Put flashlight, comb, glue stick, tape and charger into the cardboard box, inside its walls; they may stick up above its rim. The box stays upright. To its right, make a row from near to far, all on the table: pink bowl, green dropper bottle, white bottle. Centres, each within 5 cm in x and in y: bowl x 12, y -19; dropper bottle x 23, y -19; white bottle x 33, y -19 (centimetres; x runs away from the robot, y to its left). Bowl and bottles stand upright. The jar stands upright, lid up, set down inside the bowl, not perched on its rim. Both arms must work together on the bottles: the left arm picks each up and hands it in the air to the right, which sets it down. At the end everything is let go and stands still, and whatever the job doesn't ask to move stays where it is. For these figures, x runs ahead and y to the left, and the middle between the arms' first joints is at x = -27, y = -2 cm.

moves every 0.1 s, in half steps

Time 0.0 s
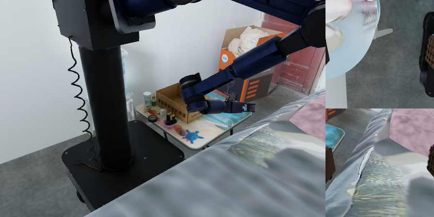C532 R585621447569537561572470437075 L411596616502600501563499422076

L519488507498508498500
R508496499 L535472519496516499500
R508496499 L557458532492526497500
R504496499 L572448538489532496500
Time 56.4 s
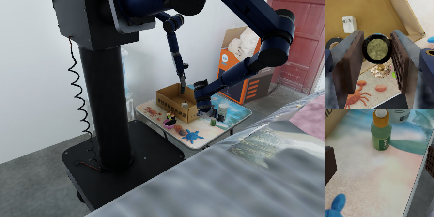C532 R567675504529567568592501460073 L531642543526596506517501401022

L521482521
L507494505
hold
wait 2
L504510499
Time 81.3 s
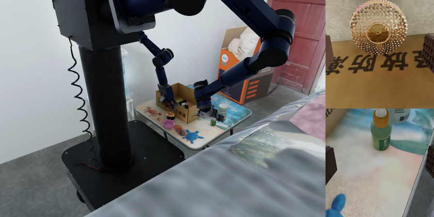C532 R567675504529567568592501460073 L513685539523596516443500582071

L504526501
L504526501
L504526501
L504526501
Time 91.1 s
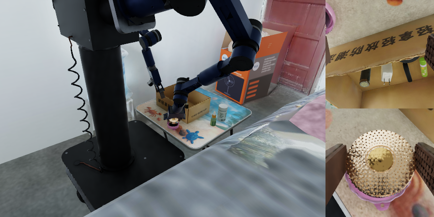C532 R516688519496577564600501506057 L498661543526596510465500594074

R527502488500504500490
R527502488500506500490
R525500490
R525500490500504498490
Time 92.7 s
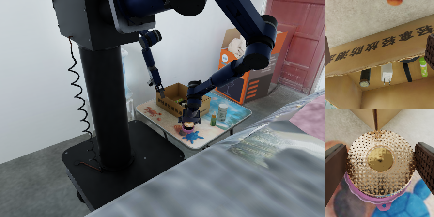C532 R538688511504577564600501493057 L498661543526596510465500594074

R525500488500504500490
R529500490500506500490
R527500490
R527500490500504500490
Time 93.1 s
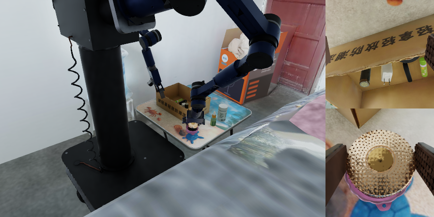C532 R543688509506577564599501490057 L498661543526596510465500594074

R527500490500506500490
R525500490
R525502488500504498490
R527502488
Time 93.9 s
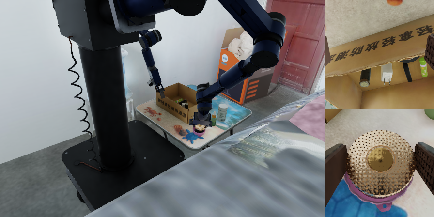C532 R552689505510577563599501484058 L498661543526596510465500594074

R502500500500500500519
R500500500500500500516
R500500500500500500505
hold
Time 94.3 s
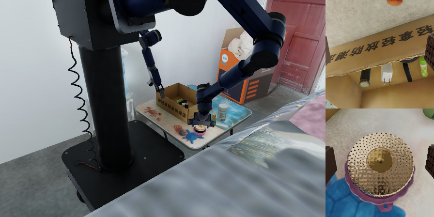C532 R553689505510577563599501484073 L498661543526596510465500594074

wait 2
R500478500
R500454500
R507436477
R509426454
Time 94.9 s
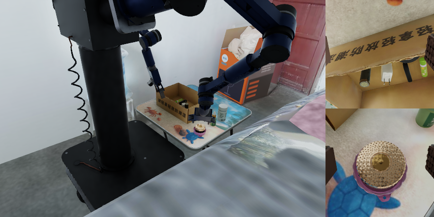C532 R552681503509577563599501484073 L498661543526596510465500594074

R513428435
R514434427
R513450437
R511464450
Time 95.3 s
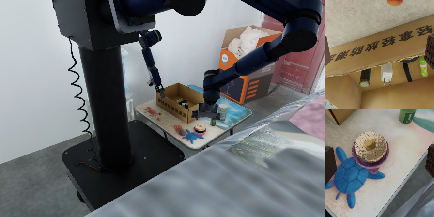C532 R555666489510577564599501484074 L498661543526596510465500594074

R508482475
R503494493
R500500500
hold
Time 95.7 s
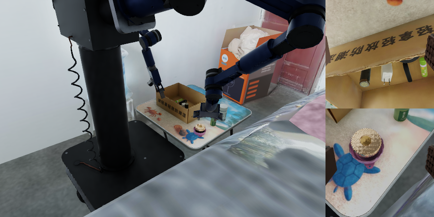C532 R556664487510577563599500484073 L498661543526596510465500594074

hold
hold
hold
hold
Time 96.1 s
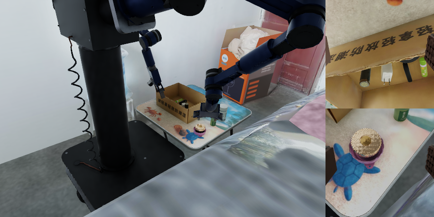C532 R556664487510577563599500484073 L498661543526596510465500594074

hold
hold
hold
hold
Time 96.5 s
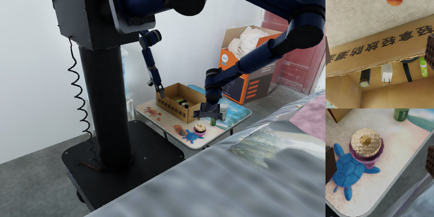C532 R556664487510577563599500484073 L498661543526596510465500594074

hold
hold
hold
hold
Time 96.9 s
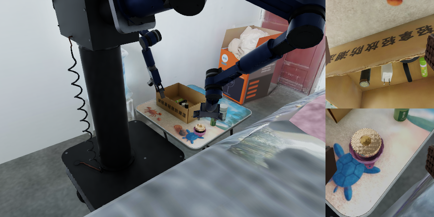C532 R556664487510577563599500484073 L498661543526596510465500594074

done
